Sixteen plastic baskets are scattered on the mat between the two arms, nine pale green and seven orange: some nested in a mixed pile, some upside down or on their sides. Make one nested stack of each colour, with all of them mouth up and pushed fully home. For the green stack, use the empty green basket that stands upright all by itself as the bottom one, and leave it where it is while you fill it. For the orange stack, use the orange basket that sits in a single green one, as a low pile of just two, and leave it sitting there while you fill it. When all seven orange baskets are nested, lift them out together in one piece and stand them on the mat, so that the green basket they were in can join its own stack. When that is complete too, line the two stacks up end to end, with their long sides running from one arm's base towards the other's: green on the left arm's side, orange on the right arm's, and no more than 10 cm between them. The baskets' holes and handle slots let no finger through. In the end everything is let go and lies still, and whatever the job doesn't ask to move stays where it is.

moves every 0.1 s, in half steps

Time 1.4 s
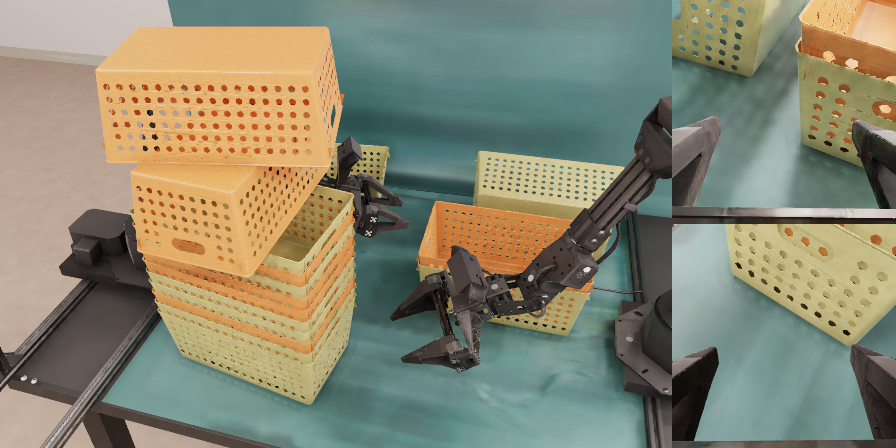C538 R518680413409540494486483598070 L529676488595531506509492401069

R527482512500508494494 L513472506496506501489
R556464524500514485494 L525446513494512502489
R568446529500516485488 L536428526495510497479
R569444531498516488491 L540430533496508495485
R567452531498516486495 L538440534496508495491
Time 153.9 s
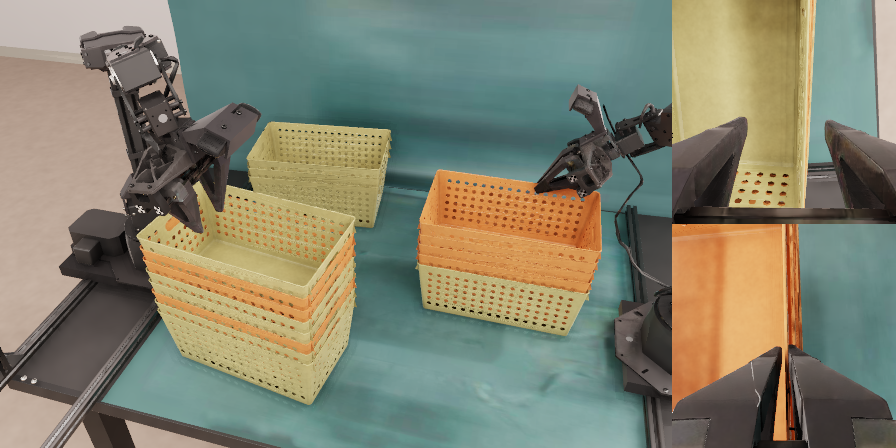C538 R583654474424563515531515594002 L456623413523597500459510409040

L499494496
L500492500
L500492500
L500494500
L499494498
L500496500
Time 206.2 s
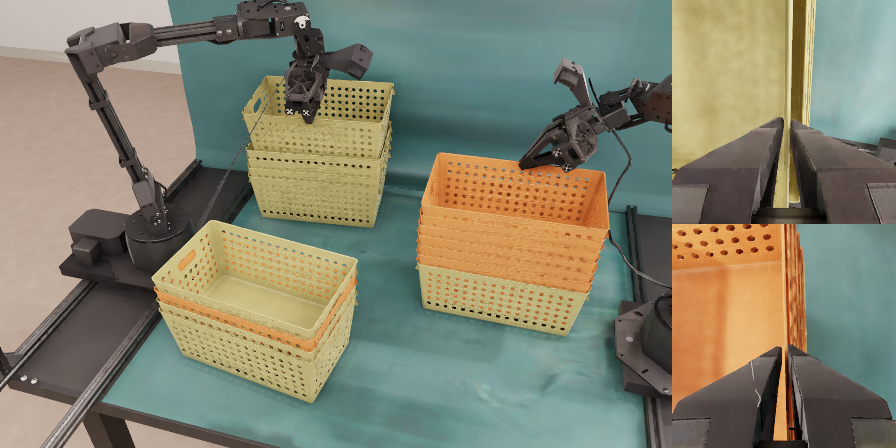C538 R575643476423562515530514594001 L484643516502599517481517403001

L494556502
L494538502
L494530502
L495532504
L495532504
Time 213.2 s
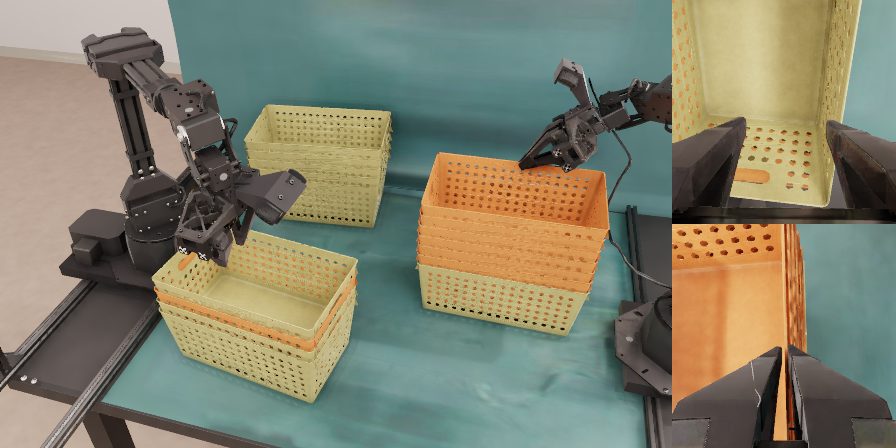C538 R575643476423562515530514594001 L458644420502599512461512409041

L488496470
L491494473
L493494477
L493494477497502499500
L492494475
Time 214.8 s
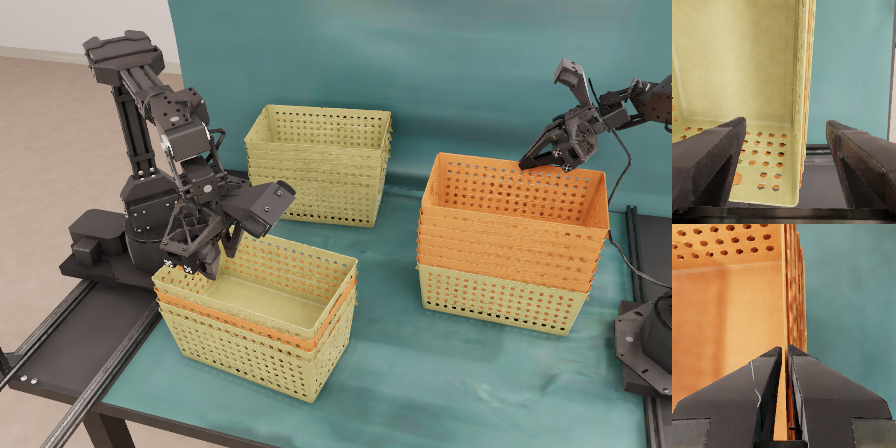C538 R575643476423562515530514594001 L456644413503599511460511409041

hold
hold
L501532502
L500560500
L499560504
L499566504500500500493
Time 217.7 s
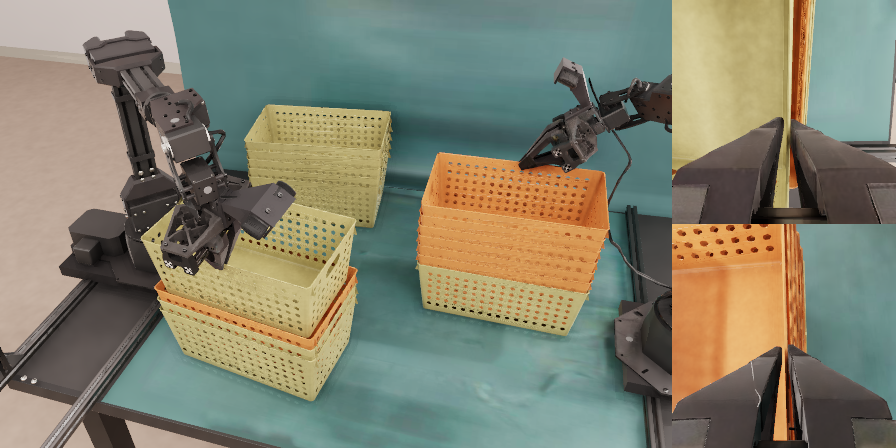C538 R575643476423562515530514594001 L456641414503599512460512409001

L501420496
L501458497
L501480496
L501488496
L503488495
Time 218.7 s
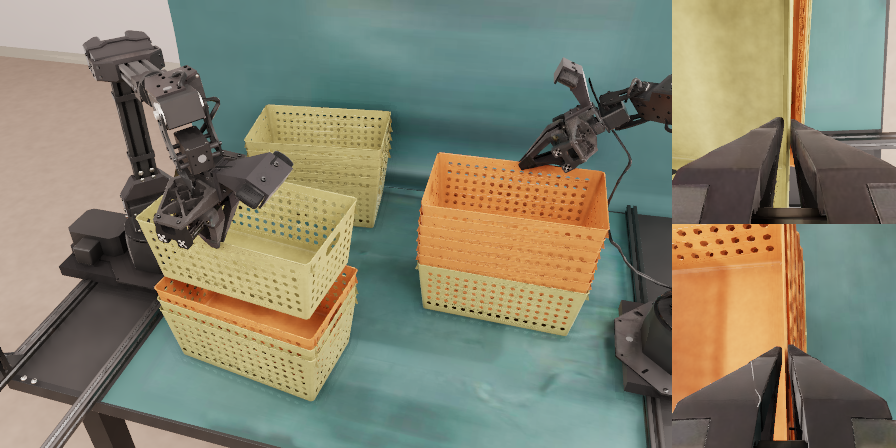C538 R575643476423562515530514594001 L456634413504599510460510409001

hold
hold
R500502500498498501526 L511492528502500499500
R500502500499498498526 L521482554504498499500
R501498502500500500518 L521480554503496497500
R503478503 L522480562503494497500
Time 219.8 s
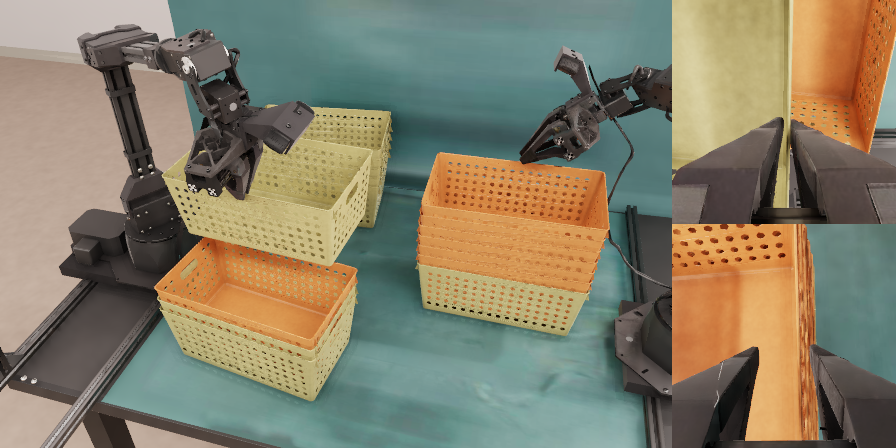C538 R575637475423563512529517594026 L464626432506599512463514408001

R479438500 L524482581504492499500
R484450501 L519488561502492499500
R475454500504500501500 L518492562503494501500
R464458499 L517490568503496501500
R453454496504502499500 L520488582503492501500
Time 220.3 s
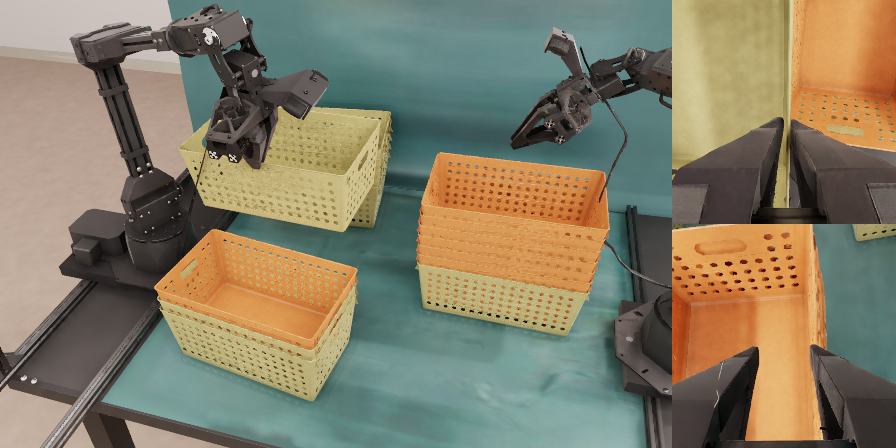C538 R569630473424564512529517594026 L469622447507599513465515407001

R465466501 L516492562502492499500
R460474500504502501507 L513492561502494499500
R450482501503504501507 L516494569503494501500
R438480497504504501500 L520492582503492503500
R453482496 L516496562503492501500
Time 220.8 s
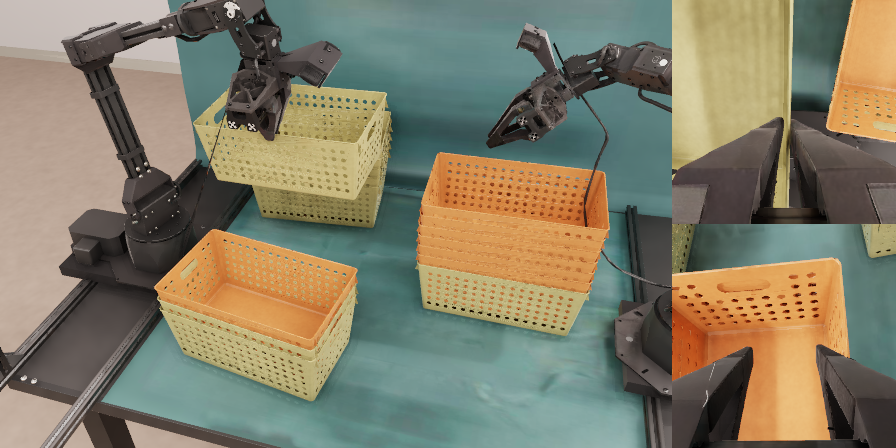C538 R558628471425565512530516594032 L473619461506599514470516406001

R453484498 L513494559501494502500
R448486500503504501500 L514492565501496502500
R436488497 L519488580500492500500
R451486497 L515488560500492500500
R453488498 L514488556499492498500
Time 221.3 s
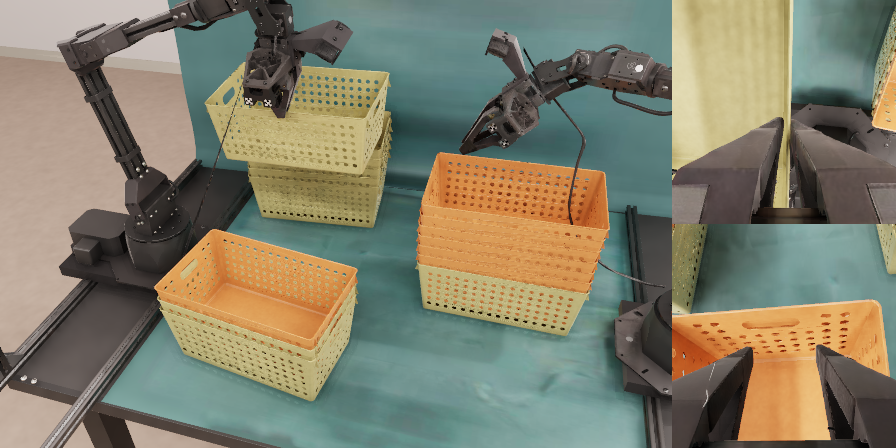C538 R547629469426566513531516594032 L476617475505599515472516405001

R449490499504504501500 L514490565
R437492495 L519490580500492500500
R452488494 L513490559499492498500
R453486496505504503506 L514494558499492498500
R447486498504506505506 L516496564
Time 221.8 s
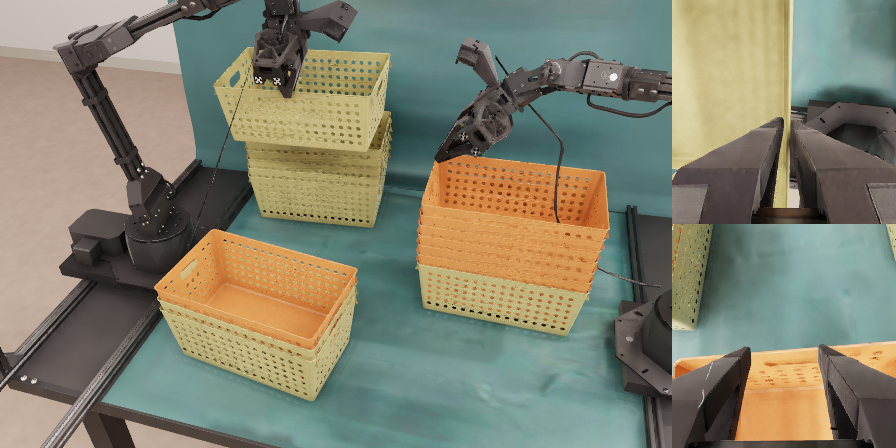C538 R537631466428568514533516593036 L478614489505599515475516404001

R437490495506504504500 L521496579500492500500
R453486496506502504500 L517500560501492502500
R453486498506502504500 L516504558498494501500
R446488496504504505500 L519508565498496501500
R437490493504504505500 L520510582500492500500
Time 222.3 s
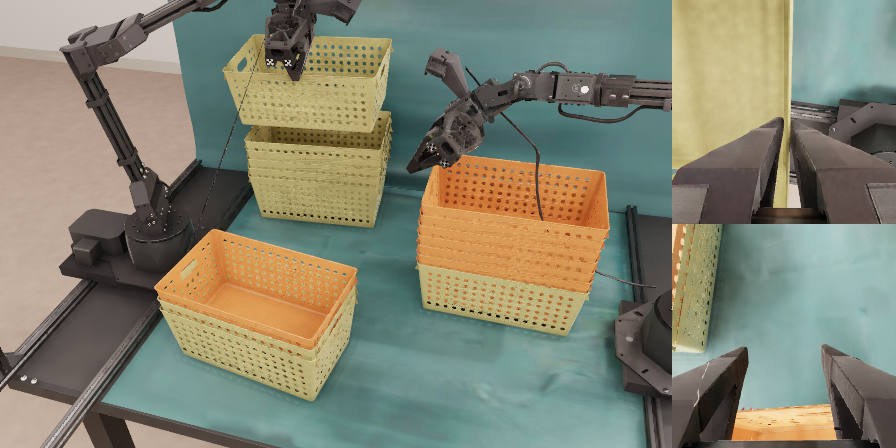C538 R525634463429569515534515593038 L481613503505599515479516404001

R452484494506502504500 L516510562500492500500
R446486494506502506500 L515524554
R435490493506504506500 L517538553498498501500
R436488489506504506500 L515542554
R430490485506502506500 L508552533
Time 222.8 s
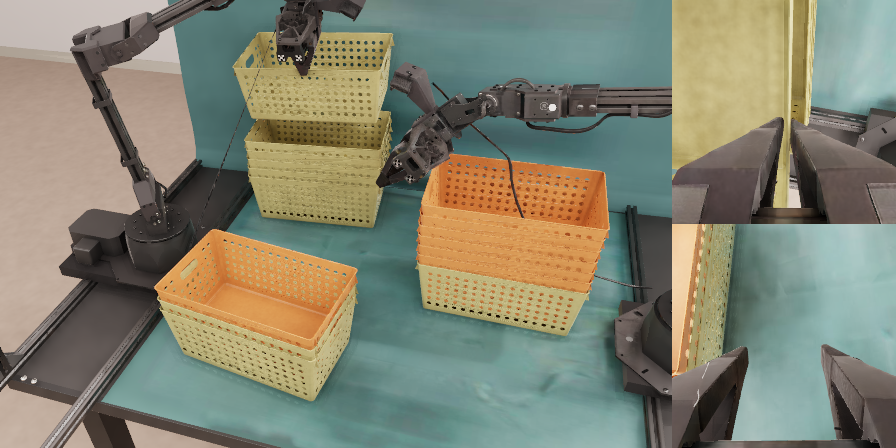C538 R513637460430569517536514592038 L483617516505599516482517403001

R425490488507502508500 L504560513
R434488490507502508500 L503554503
R433486488507504508500 L500550500
R426488486505504509500 L497548499
R435486487507502508500 L497542499
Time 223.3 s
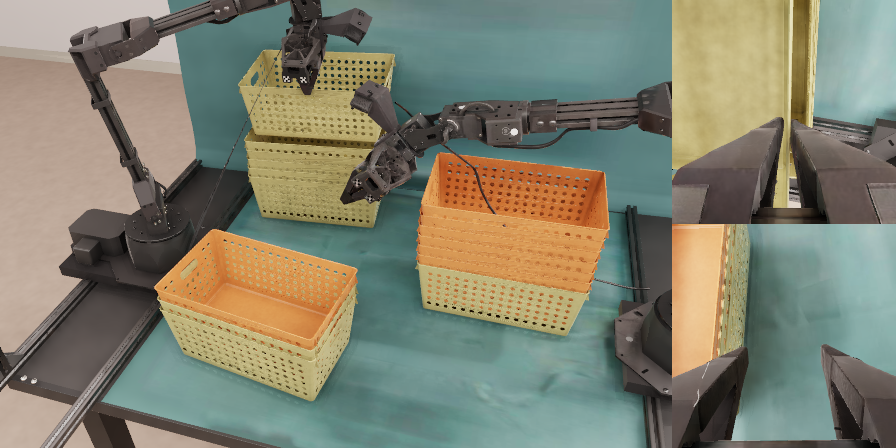C538 R499642455430569519538513592038 L484628517504599516480516403001

R433486486507502510500 L496546499
R428486485507504510500 L496552499499496498500
R435484487506504511500 L497548499
R436482483507502510500 L498552501
R439480488507502510500 L496554501
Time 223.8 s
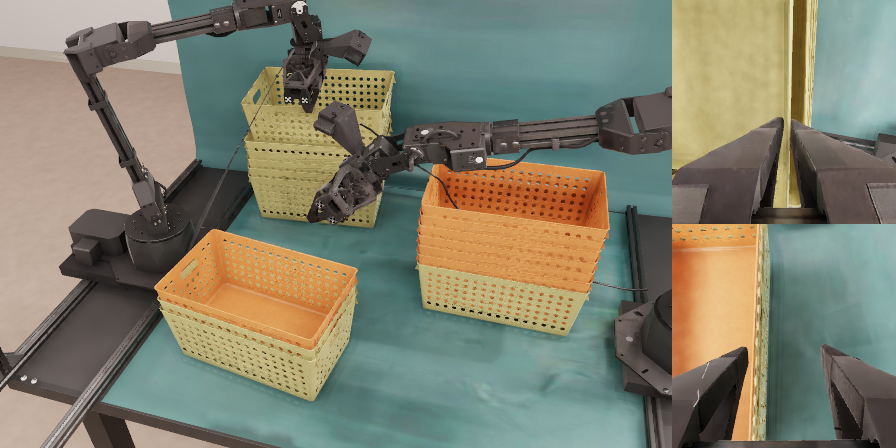C538 R486647451430568522540512591038 L484637517504599516480516403001

R444480490506502511500 L496556499
R462474493505502509500 L496542499
R470470497505502509500 L496536499
R473466500505502509500 L496534501
R474468498503502510500 L496532501
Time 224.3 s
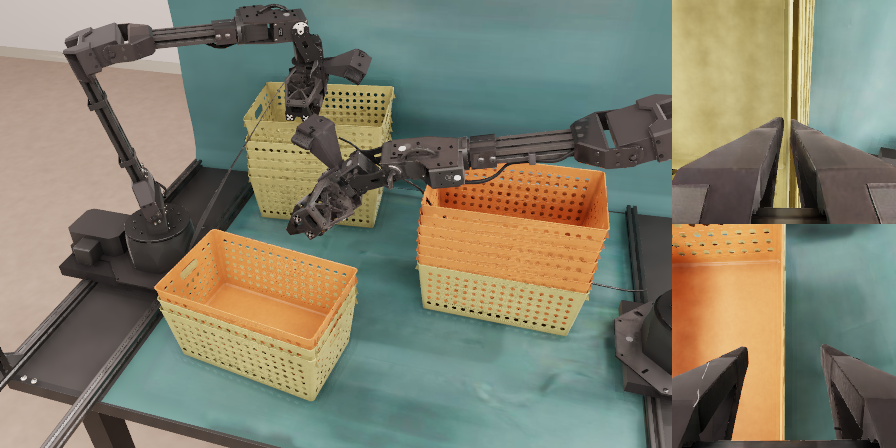C538 R478650448429567523541511591038 L484645516504599516480516403001

R479466498504502511500 L496528499
R482466502503502510500 L496526501
R482462502503502510500 L496524501
R481462500503502510500 L496524499
R482462502504502511500 L496524501
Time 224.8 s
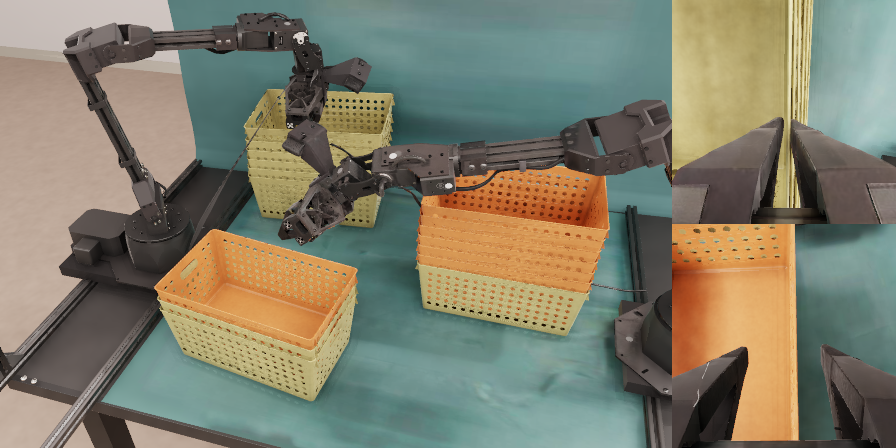C538 R475652447429566524541511590038 L484649516505599516481516403001

R485462500503502510500 L496520501
R489458504503500510500 L496516501
R494456506505500509500 L497512499
R496456506503500510500 L498510501
R496458508503500510500 L497508499
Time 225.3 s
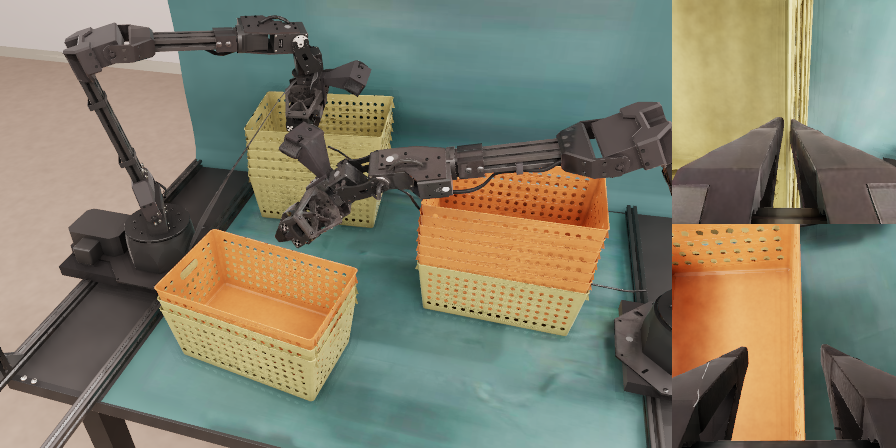C538 R474652446429566525542511590038 L484650517505599516481517403001

R496458506503500510500 L498508501
R496462506503500510500 L497508499
R497466505502500508500 L497506499
R502472506 L497504499
R501478504
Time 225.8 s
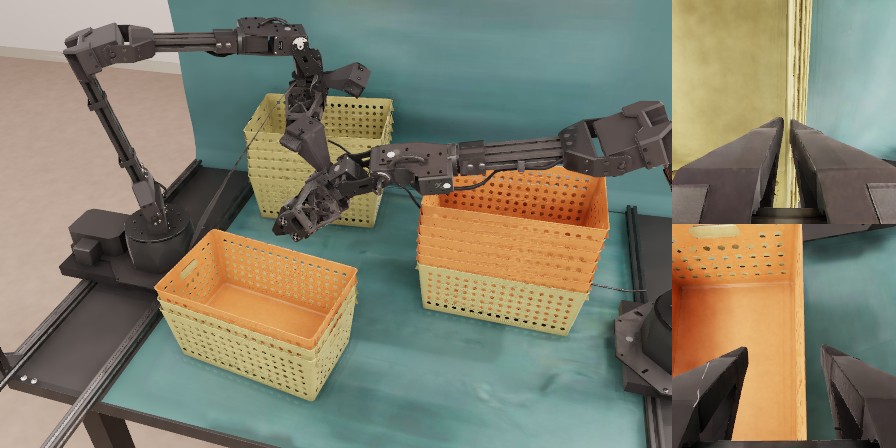C538 R473648447427564525541511591038 L484651517504599516481516403001

R501488504
R501496502
hold
hold
hold
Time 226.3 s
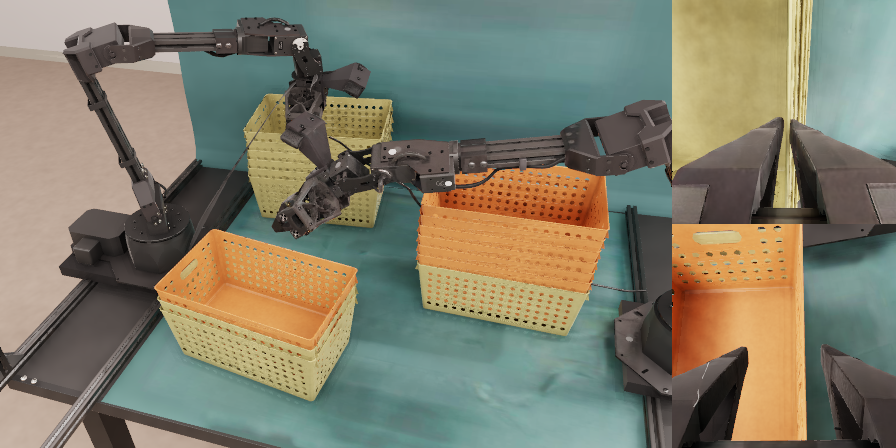C538 R473647447426563525541511591038 L484651517504599516482516403001

hold
R501530502
R500560506
R502568508
R504584507
R504604507498502492500
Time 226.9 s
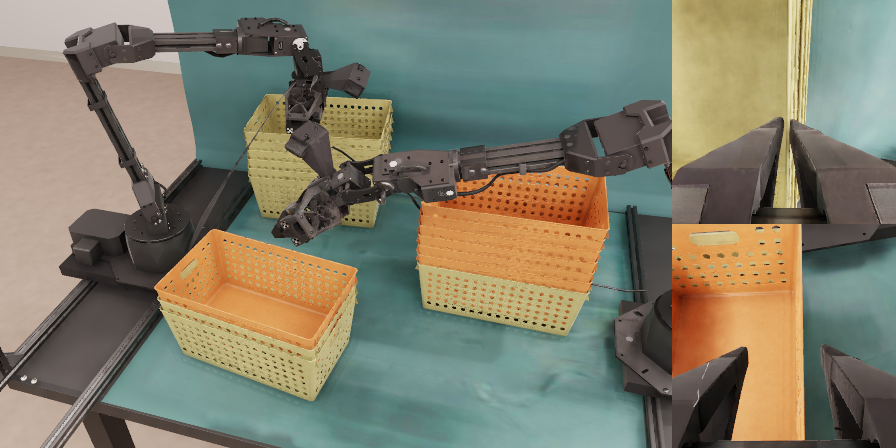C538 R473652447424560526540512591038 L484651517504599516482516403001

R504608505497502490492
R505592503499500490492
R505568503499500492495
R507554502499500492500
R507546502498502492500
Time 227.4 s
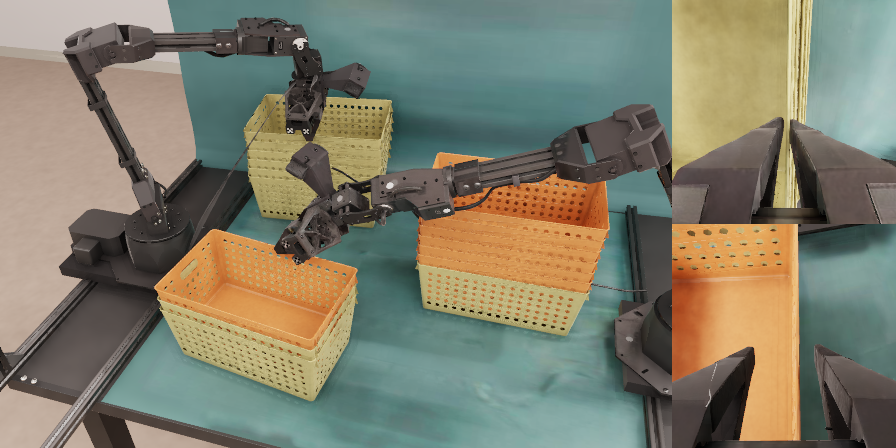C538 R472660448424560526540512591031 L484651517504599516482516403001

R507546502498502492500
R507544502498502492500
R506546500497500490500
R507532502498500494470
R505518503499500496470
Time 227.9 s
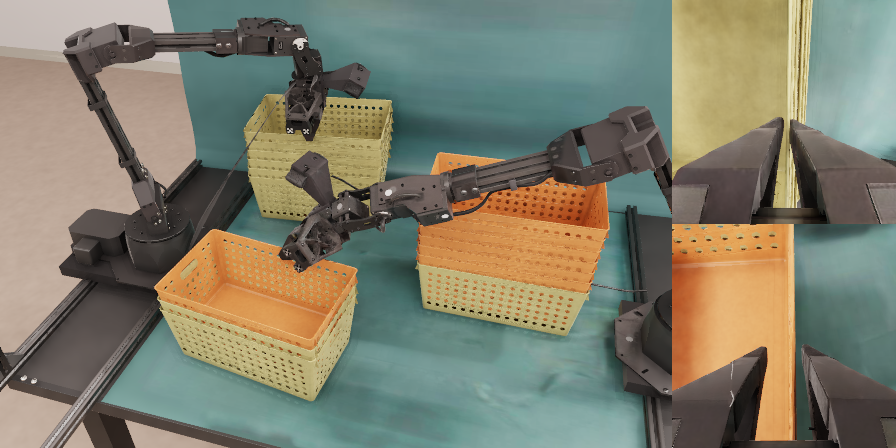C538 R473665448426562525541512590009 L484651517504599516482516403001

R503510503501500497483
R500504500
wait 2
R500486500
R502474499
R500448500
R498424501
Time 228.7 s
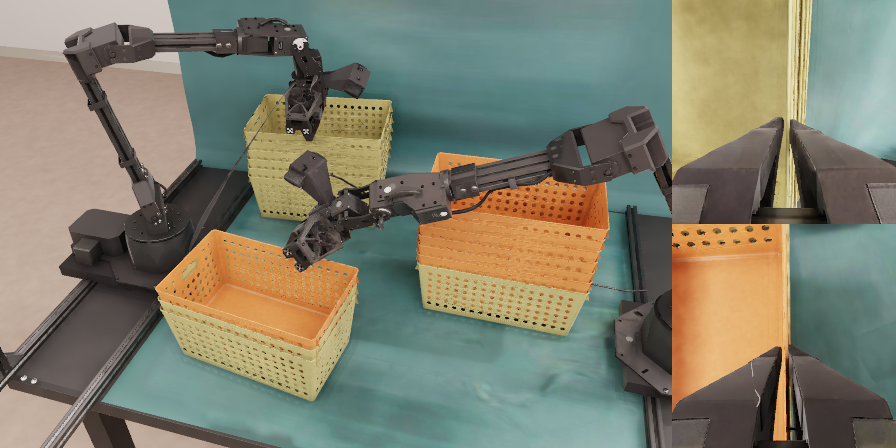C538 R474664448429565525541510590002 L484651517504599516482516403001

R497386499
R497356497501500508499
R497338497499502511499
R497338499500502513499
R498380494500500513499
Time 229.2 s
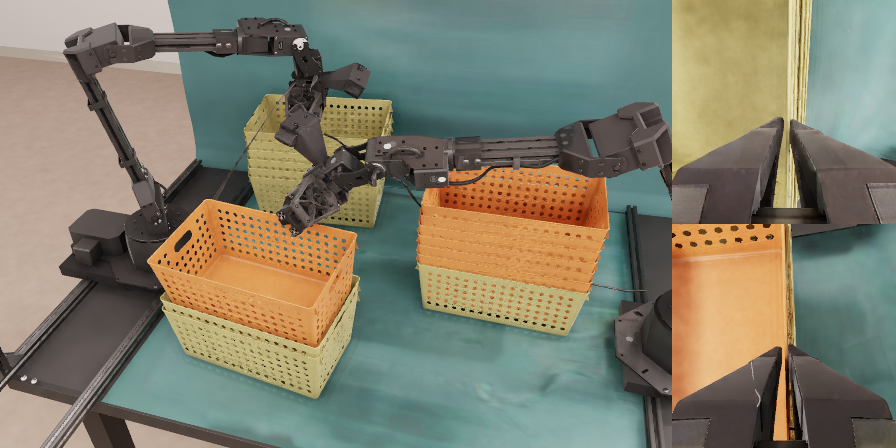C538 R474647449430567526542509590002 L484651517504599516482516403001

R498414494500500513499
R498438494499498511499
R498442494499498511499
R499444496500500513499
R499446498502500512499
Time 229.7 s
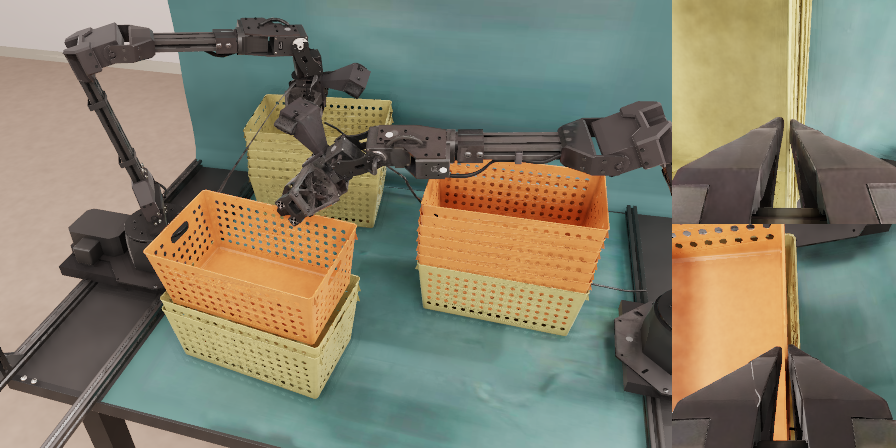C538 R473642448429566525541510591002 L484651517504599516482516403001

R500454500501500510499
R499470498500500506499
R499486498
R499494498
hold
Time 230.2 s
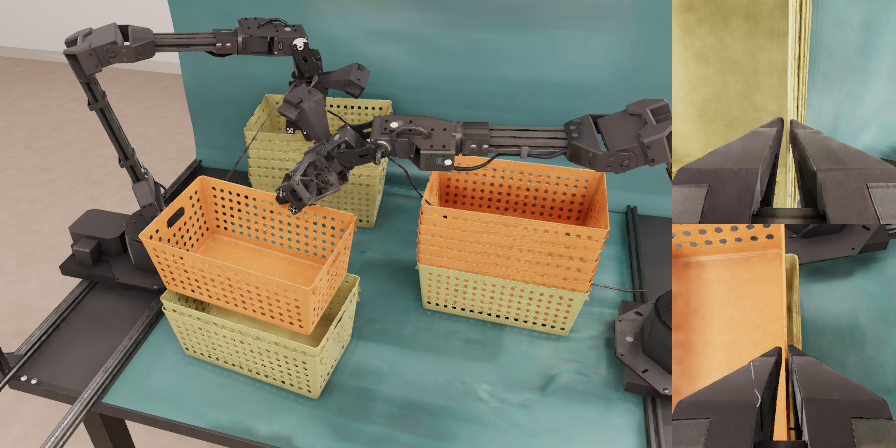C538 R473637448427563526541511591002 L483651517504599516482516403001

hold
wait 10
R520480502498500501499 L500500500500500500526
R541458504496498501499 L500500500500500500526
R540464506 L501500502500500500519
R547468508495500497499
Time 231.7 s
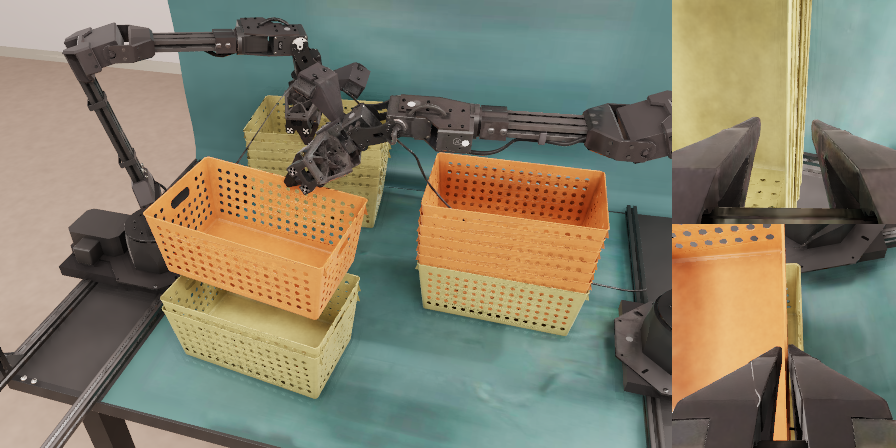C538 R478629448425561524540514591002 L483651517504599516482516403026

R554474510496500495499
R562462510497498497499
R545480509
R545482509497498497499
R553482508496498495499
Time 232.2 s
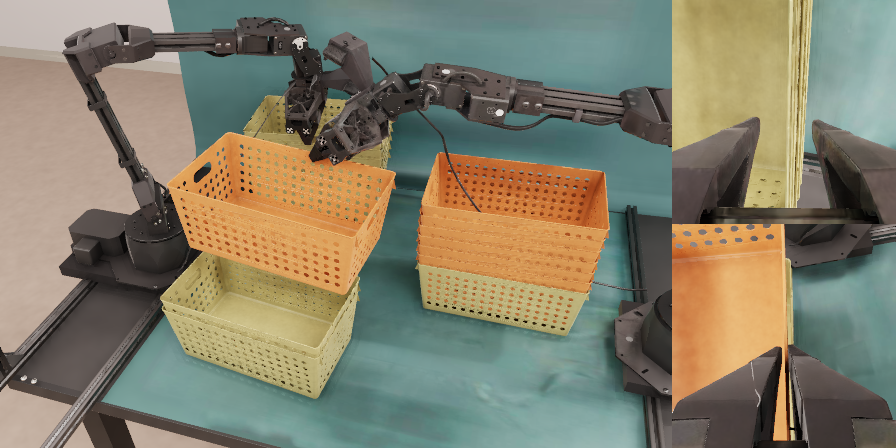C538 R489618449424561521539517591002 L483651517504599516482516403027

R562474510496496495499
R545486509496498495499
R546490513496498495499
R554494512498498492499
R564484515498496494499
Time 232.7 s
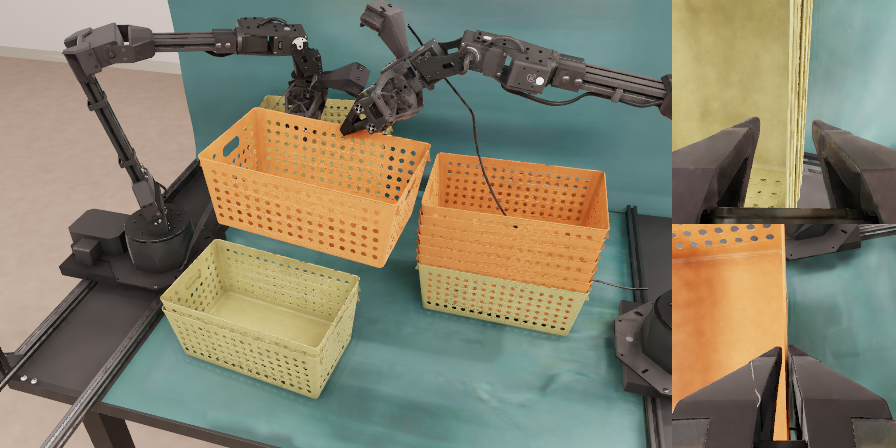C538 R501608450423561519537518591002 L483651517504599516482516403027

R545496515
R545506517498498494499
R555508520498498492499
R567500525498498492499
R547510521498498492499
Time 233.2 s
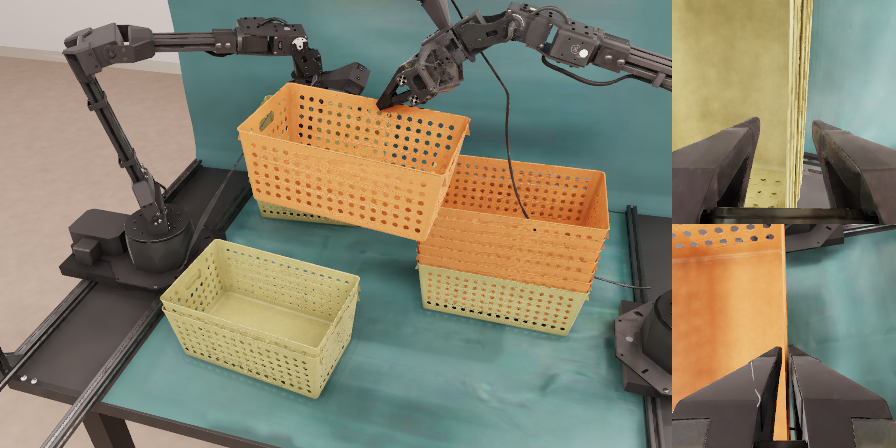C538 R514601454422560518535518592002 L483651517504599516482516403027

R545518523498498492499
R552522523497496490499
R566516529498496492499
R546522527496500493499
R546524525496500493499
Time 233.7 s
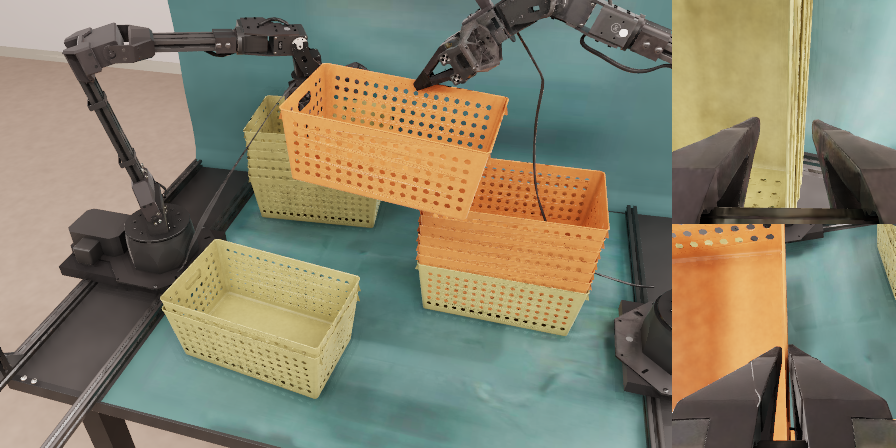C538 R527596459422559518534517592002 L483651517504599516482516403027

R550530524495496491499
R563526532495496491499
R543528528493500492499
R544532526493500492499
R550534524493496492499
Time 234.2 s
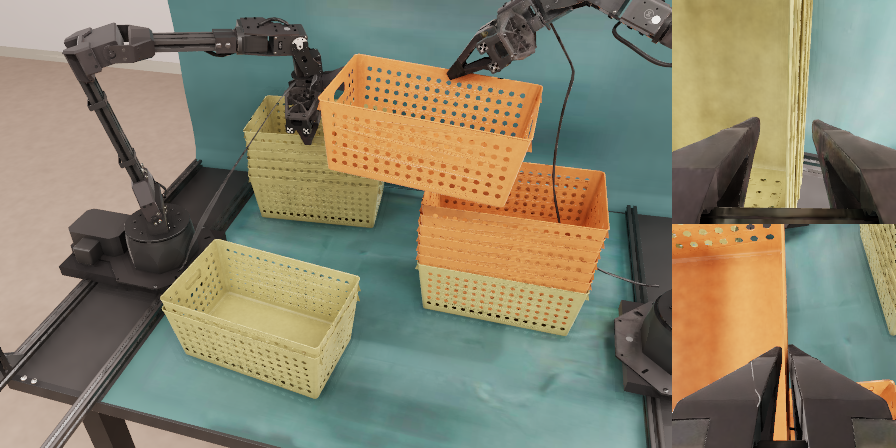C538 R541594463422560518533515593002 L483651517504599516482516403027

R563532532494496494499
R543534530492500494499
R543538528489500493499 L500480500
R550540524491496492499 L501456502
R563542534491498492499 L500440500
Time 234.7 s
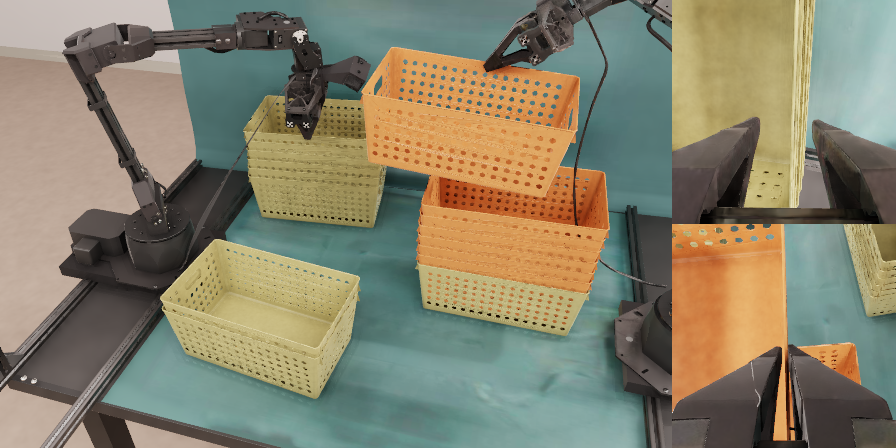C538 R555594467422560518532514594002 L484647517504599516482516403027

R543538530490500495499 L500456500
R540544527488498495499 L496456482
R548550527488496495499 L493450466498502501500
R564554536488498495499 L492438454
R544548532488500495499 L495454464
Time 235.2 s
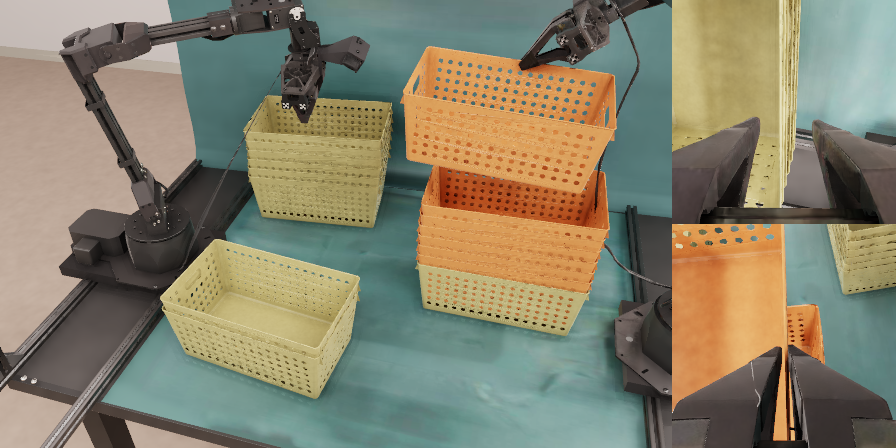C538 R569596472423561519533512594002 L483637512503599515481515403027

R529556524487498498499 L492474450500504500506
R523566518487496498499 L489490432501504502506
R529576524487498498499 L485494414501508502500
R522564522487500498499 L486500435499506503500
R505562517487498500499 L482508438499506504500
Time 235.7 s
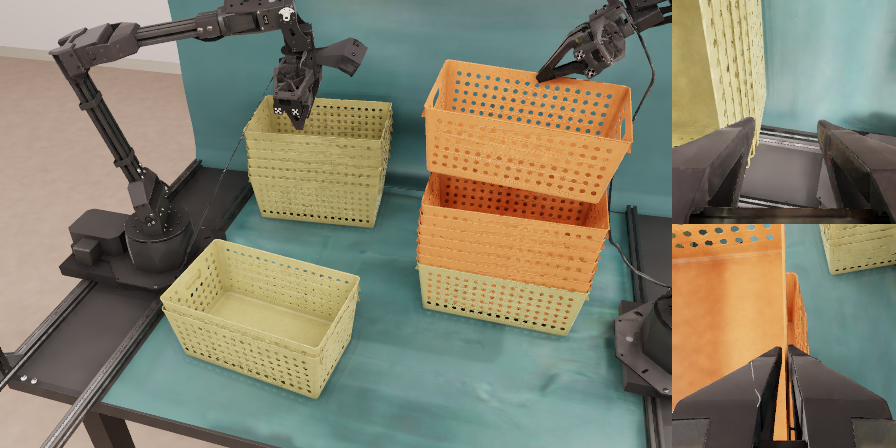C538 R576603474423561519532512594002 L481634499505599514479515404032

R495564512487496500499 L479516433499504504500
R491568511487498500499 L478516417499506504500
R494558513487500500499 L484514436499506504500
R492556513487498500499 L481516441500506506505
R491560511487498500499 L479518435499504504505
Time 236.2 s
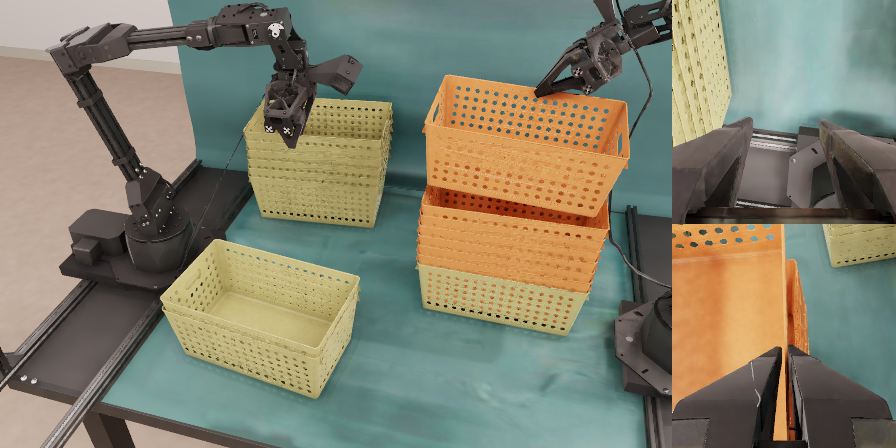C538 R576609474423561518532512594002 L479636485504599514476514404035

R493566511487498500499 L474522420500508506500
R492558509487498500499 L479518440499506504500
R492560509487498500499 L479518442499506504500
R492564509487498500499 L477522436
R492572509487498500499 L474524420501508504500
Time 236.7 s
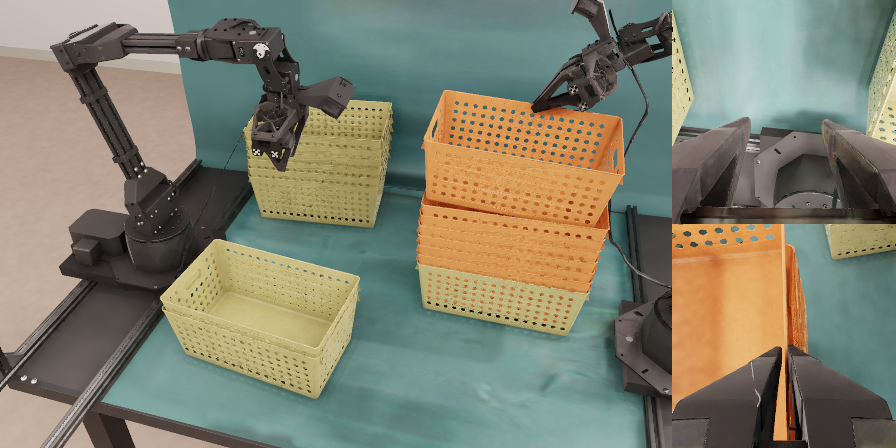C538 R576616475423561518532512594002 L475638471503599512473513405037

R492562507487498500499 L479522440501508504500
R492566507488500502499 L480524443502506506505
R492574507488500502499 L480526437501504504505
R494582506487498500499 L473532421502508506500
R494568506487498500499 L477526442501506504500
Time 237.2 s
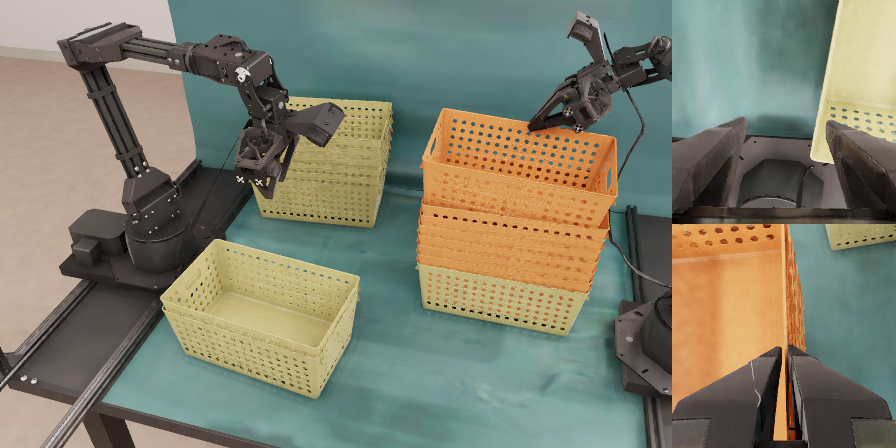C538 R576625475423561519532511594002 L471641456504599511469512406041

R493570504485498500499 L478526444501506504500
R494580506485500500499 L476528438501504504500
R493590504485500499499 L471532423502506506500
R493574504485500499499 L475526443504508505500
R494556502485498500499 L478522444503506503500
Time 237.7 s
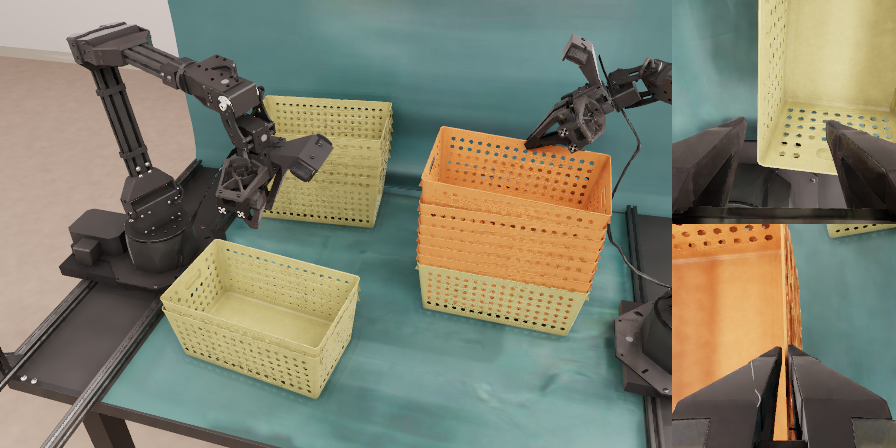C538 R576633475423561519532511594001 L467646444502599511466511407041

R492542501485498500499 L477520436501504502500
R494538502485500500499 L473522421500506500500
R494538502485498499499 L479516442
R494536502485498499499 L479518442500506500500
R496528499489498499499 L479518440
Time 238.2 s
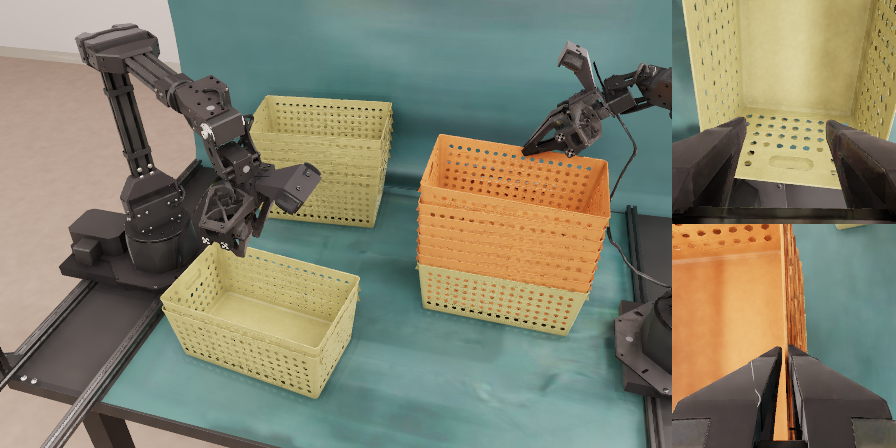C538 R575636476423562516532515594001 L462650431502599511463511408041

R497516499494500500499 L475518435500506500500
R499510498 L475516443500506500500
R500506500 L485510465
L489510472
L489508472
